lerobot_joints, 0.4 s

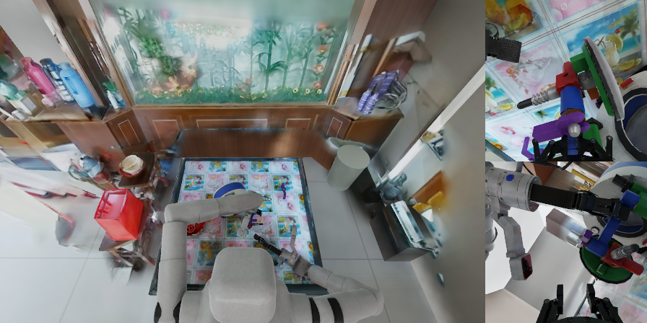R joints 19 53 -74 -92 108 -14 53, 340 -61 136, 45 85 26, 53 -2 -85, 31. L joints -101 7 111 -77 19 -34 -57, 477 -44 137, 26 -9 -96, 35 94 0, 11. Camera -72 14 1237, 64 0 -77, 2 -100 1
{"right_j1.pos": 19.5, "right_j2.pos": 52.7, "right_j3.pos": -74.0, "right_j4.pos": -92.3, "right_j5.pos": 107.8, "right_j6.pos": -14.0, "right_j7.pos": 53.2, "right_grip.pos": 44, "left_j1.pos": -100.7, "left_j2.pos": 6.9, "left_j3.pos": 110.7, "left_j4.pos": -77.4, "left_j5.pos": 18.5, "left_j6.pos": -33.9, "left_j7.pos": -57.4, "left_grip.pos": 16}

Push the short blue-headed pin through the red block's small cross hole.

{"right_j1.pos": 30.1, "right_j2.pos": 54.4, "right_j3.pos": -75.4, "right_j4.pos": -82.1, "right_j5.pos": 91.5, "right_j6.pos": -7.8, "right_j7.pos": 63.9, "right_grip.pos": 45, "left_j1.pos": -100.7, "left_j2.pos": 6.9, "left_j3.pos": 110.7, "left_j4.pos": -77.4, "left_j5.pos": 18.5, "left_j6.pos": -33.9, "left_j7.pos": -57.4, "left_grip.pos": 0}
